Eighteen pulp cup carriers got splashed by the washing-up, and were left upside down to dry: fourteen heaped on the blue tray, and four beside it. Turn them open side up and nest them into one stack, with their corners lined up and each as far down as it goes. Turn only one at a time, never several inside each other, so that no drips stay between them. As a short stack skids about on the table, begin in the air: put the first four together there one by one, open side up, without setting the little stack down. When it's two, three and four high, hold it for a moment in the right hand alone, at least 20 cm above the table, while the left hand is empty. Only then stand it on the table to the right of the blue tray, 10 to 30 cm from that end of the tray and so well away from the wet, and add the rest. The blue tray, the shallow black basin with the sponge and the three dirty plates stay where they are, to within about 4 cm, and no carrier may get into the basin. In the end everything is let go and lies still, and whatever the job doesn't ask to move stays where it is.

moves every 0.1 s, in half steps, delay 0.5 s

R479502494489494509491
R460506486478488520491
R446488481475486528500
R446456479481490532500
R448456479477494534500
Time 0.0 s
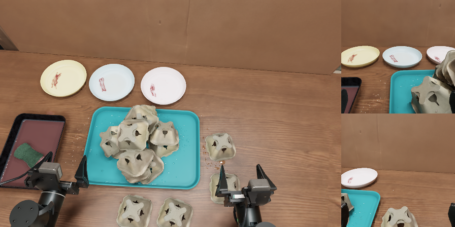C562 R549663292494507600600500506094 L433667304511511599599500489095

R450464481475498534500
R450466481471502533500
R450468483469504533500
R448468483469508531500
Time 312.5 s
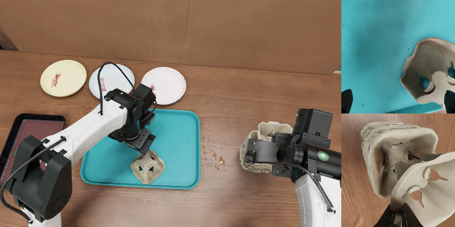C562 R577655302521591535512462592008 L475691315498600496586499449085

L512478483508516495500
L509488487506512495500
L509492487506510495500
L511490493507510493500
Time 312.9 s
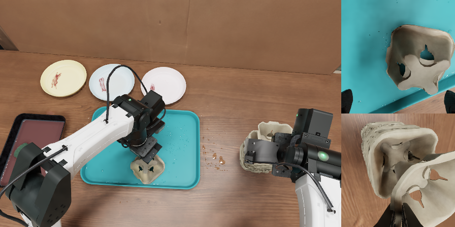C562 R577655302521591535512462592008 L479689310498600495578499437085

L512490495507510493500
L512490495507510493500
L514490495507508493500
L512486497507506493500
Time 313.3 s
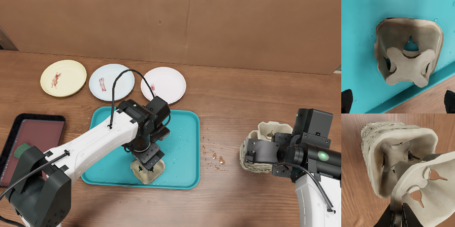C562 R577655302521591535512462592008 L480690306496600494573498431085

L508482501507504493500
L507478505507502493500
L507478505507502493500
L507478505507500493500
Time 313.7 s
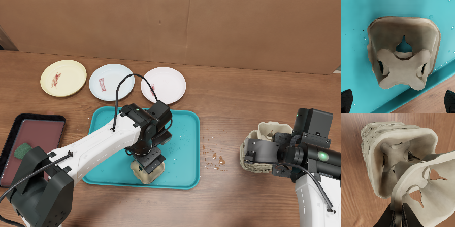C562 R577655302521591535512462592008 L481692304496600494569498428085

L507478505507500493500
L507480505507500493500
L504486504506500495500
L502496500
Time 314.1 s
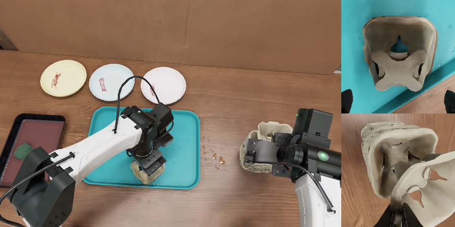C562 R577655302521591535512462592008 L481693304496600494568498427085

hold
hold
hold
hold
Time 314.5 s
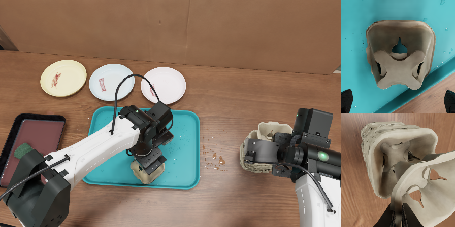C562 R577655302521591535512462592008 L482690305499600497568499427085

R496524500506500497493 L500530502
R494550501512500497493 L502560504504500498500
R489554485 L498554498
R490550477 L493548493
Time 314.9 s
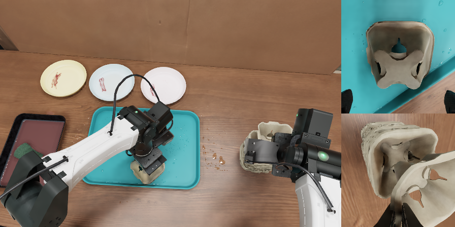C562 R577655302521591535512462592008 L482690305499600497568499427085

R493540485 L496546496
R493542485 L496548496
R490540483 L493548493494500505500
R491526485 L495540494492500505500
R491518485 L493532495493500507500
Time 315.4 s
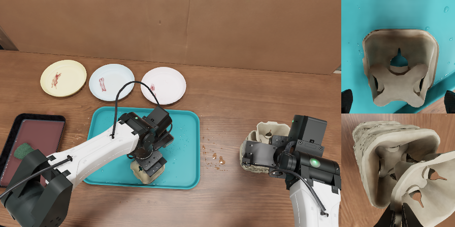C562 R577660304522589540511457589008 L483697305502600501568499427085

R493514487 L493526495492500505500
R493512487 L496522496494500505500
R491512487 L496522496494500505500
R493510489 L496522496494500505500
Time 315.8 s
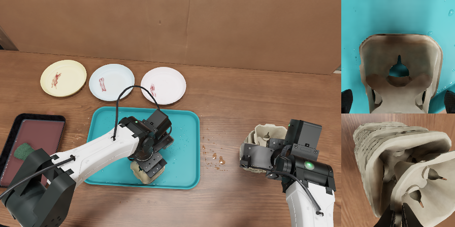C562 R577665304522589540511457590008 L483700306503600502568500427085

R495506492500502500526 L496518496494500505460
R498504496500502500526 L496510498498500502460
R498500498500502500517 L498504500500500502460
R500500500 L500504500498500500460
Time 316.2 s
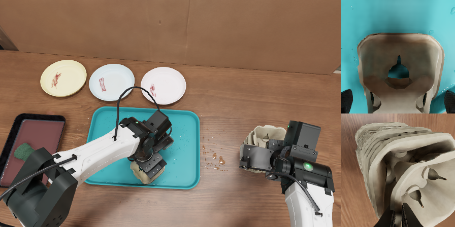C562 R577666303522589540511457590008 L483701305502600501568499427085

L500504500498500500460
L500502500498500500460
L507490509504500498490
L514476517507500493490
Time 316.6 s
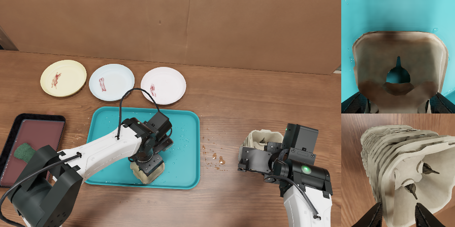C562 R576666302522589540512457590032 L482703305501600500568500427059

R493464487502500504505 L514444517507500493490
R485428473505500508505 L512414517507498493490
R472408483516500519500 L514400517512502483490
R462404506529500531500 L515396515521506468490
R443434511528500544500 L517396506524510458490
R431452512525498552500 L510406495524512454490
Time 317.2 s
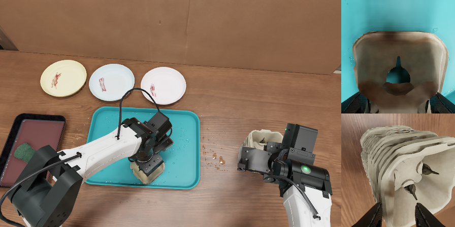C562 R576667301521590538512459590035 L482702305501600500568500427059

R421458517523498556500 L505422486520514454490
R415460518522498558500 L504430478518516454490
R413464518518496559500 L506430475518518452490
R409468519518494559500 L508428473520518452490
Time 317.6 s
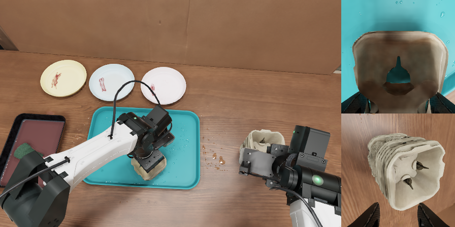C562 R571656297512589545517454587037 L484691307510599507566498425059

R405474511512492561500 L509428471519518450490
R403478499508490562500 L509428469517518450490
R405478489504488562500 L509430467518520452490
R406478483502486562500 L511430465518520452490
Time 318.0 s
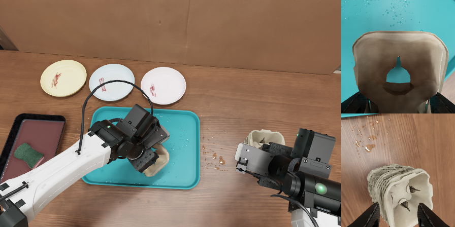C562 R561652299491584554530451582037 L484683306532593516560493420059

R409476472500484562500 L511430463520520452490
R412476464498484562500 L508430461519520450490
R416474456496480563500 L508430459518522452490
R419474449494478561500 L508432457518522452490
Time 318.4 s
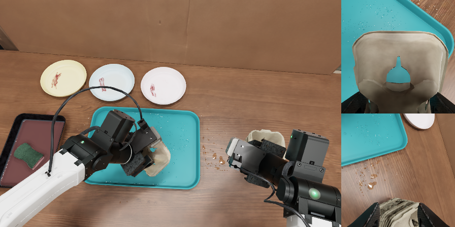C562 R548650301468575559540454580037 L485675303554581523552489416059

R423474445489476559500 L508432457518522452490
R424474441489474559500 L506434453518522452490
R428472438487470557500 L504434453516522452490
R430474434485468556500 L504436451512522453490
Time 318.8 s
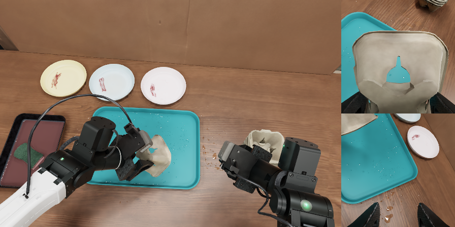C562 R537649296446562557546465581037 L486667300573563527543488411059

R434472440485468552500 L502442454508520457490
R440474443484472546500 L500450454505520463490
R451478450484474540500 L498458460501516468490
R469484465484482528500 L497470468498512478490
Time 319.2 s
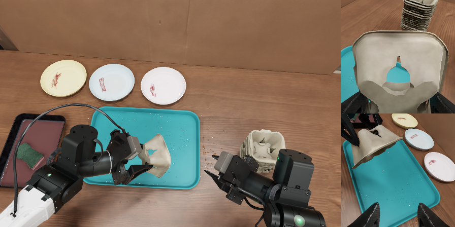C562 R526647289427547549545480587037 L488659297588539527532492406059

R472490475484486524500 L495476472497510484490
R472492483488486519500 L496474476501510484490
R472496481484486518500 L496470478502508484490
R476498484483488516500 L496476480501508486490
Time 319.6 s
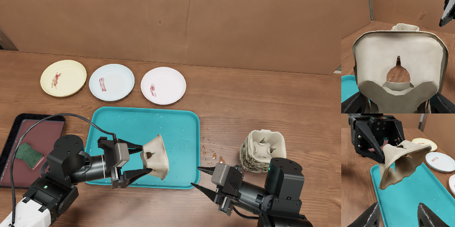C562 R517645282413532537536491593037 L489651293596518523524496403059

R479500486485490513500 L494480482499506488490
R480500484485490511500 L494480482499506488490
R480500484487492511500 L495484484499506488490
R485500487489492509500 L495484486499506490490
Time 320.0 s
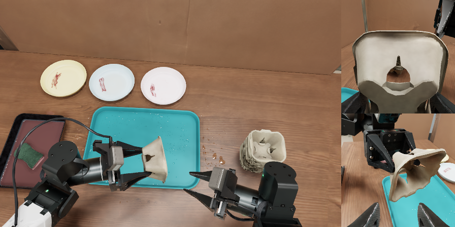C562 R512644279408525531531496595037 L489649291598510519519496402059

R491502491489494507500 L495492488495504494490
R496502496490496505500 L495494490496502496490
R498502496494496503500 L495494492
R497500494496496502500 L495492492
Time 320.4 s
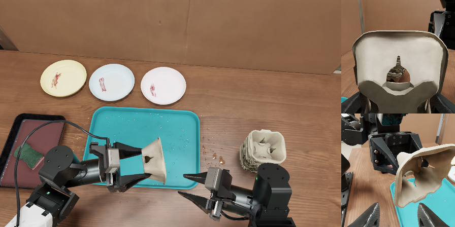C562 R509644278406522527527500596037 L489646289598503517517498401059

R498500496 L495492492
R498500496 L495492492
R498502496 L495490494
L495490494
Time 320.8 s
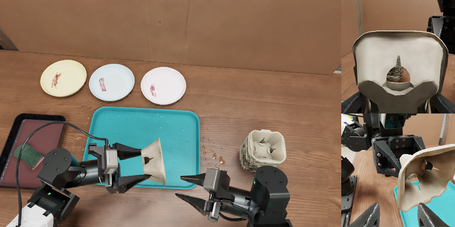C562 R508644277405520525527503596037 L489646289599502516516496401059

L498494496
hold
hold
hold
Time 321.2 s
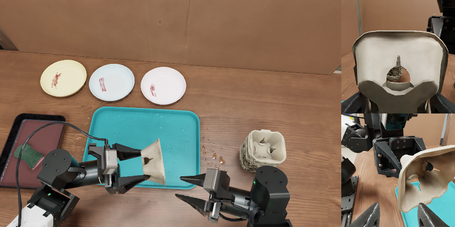C562 R508643276405520524525503597037 L489646288599501516516495401059

hold
hold
R479504510500500502500
R458508520501498506500
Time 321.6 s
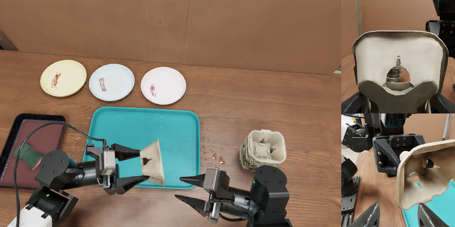C562 R508644276405520523525504597037 L489645288599500516516496401059

R456516522490504505500
R464522525482510502500
R476514526486514499500
R482508526492514499500
R494504523496514498500
R500502518498512498500
R503500516500510498500
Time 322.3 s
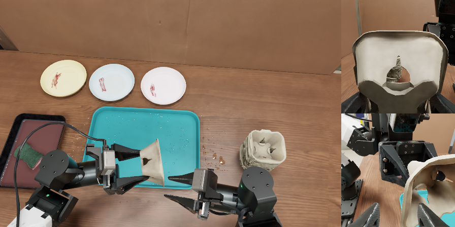C562 R500645277403516517518502598037 L489645288599500516516496401059

R503500514502508500500
R503498512502508500462
R503500510502506500462
R503498506502504500488
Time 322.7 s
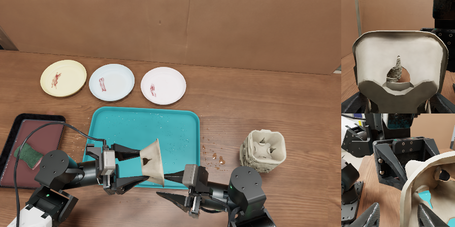C562 R497646279403517519520507598037 L489645288599500516516496401059

R502498504500502500492
R502498504500502500492
R502498504502502500492
hold
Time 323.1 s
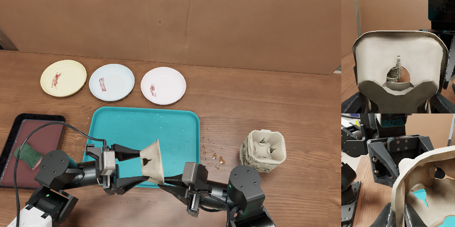C562 R497646280404518521523507597008 L489645287599500515515495401059

hold
L476500498500500500528
L451500495500500500528
R516500502504506496492 L429500489500502500523
R531500507505510491492 L425502473498510500500
R541496510511514489492 L425504467496514500500
R552484515524518482492 L455506466496516500500
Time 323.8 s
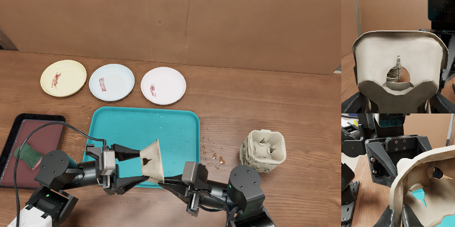C562 R497646280404518522523506597008 L488645288599500516516496401063

R560474519532522477492 L485506467494518501500
R565468524539524470492 L502508474492516501500
R567472526539524464492 L502506484492510501500
R569476528536522458492 L501504490494508501500
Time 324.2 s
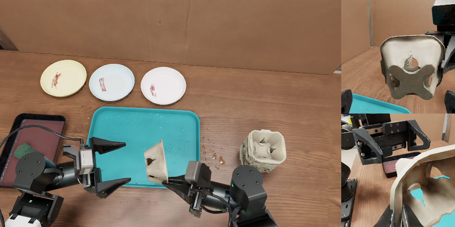C562 R502650281406523527530511595008 L474644289597499523523498403086

R571476528536520454492 L501502494498506500500
R571474528534518451492 L502502496
R571476528531516449492
R573480529527514447492
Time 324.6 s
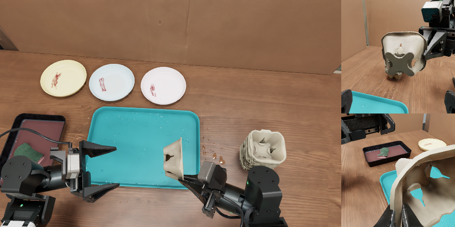C562 R513650283415533542544501590008 L472644286598500518518497402086

R575488531521512446492
R575488529517510442492
R575488529513508443492
R577488527511506441492
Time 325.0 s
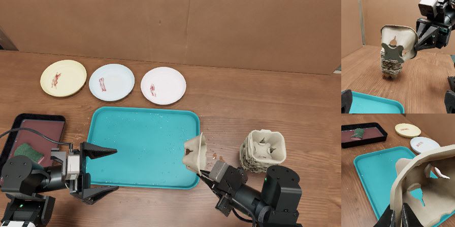C562 R525649286430545556554483582008 L472644285599500515515496401086

R579490527507506441492
R579490525503504442492
R579490525499502442492
R581490525495500442492
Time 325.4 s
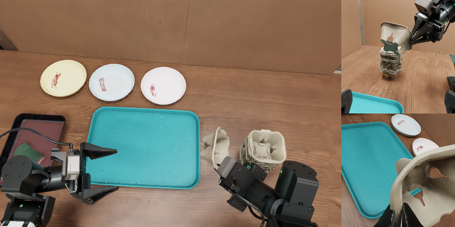C562 R536648290449559562555467577008 L472644285599500515515496401086

R580490523491498443492
R582492522489496443492
R582490520487496445492
R582490520483494445492
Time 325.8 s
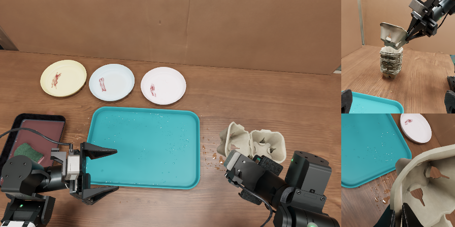C562 R548648293469572562547455576008 L472644285599500515515496401086

R582492518479492448492
R578496519477490452492
R572496515480490456492
R557496513483490463492
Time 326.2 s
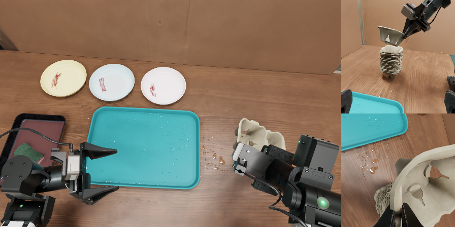C562 R559649297489583555535452580008 L472644285599500515515496401086

R543500506487492471492
R531506505492494479492
R522508504495494484492
R516512504495494488492
